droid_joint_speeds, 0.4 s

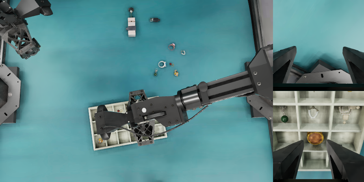R joints 11 28 0 0 64 3, -92 -26 43, 0 -3 -100, 99 15 -1, 29. L joints 43 -22 49 0 64 7, 139 314 109, -1 1 -100, -81 -59 0, 63. Camera -152 -8 794, 20 0 -98, -2 -100 0

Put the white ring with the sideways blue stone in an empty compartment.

[-0.17, -0.14, 0.20, -0.01, -0.04, -0.11, 0.45, 0.00, 0.00, 0.00, 0.00, 0.00, 0.00, 0.01]
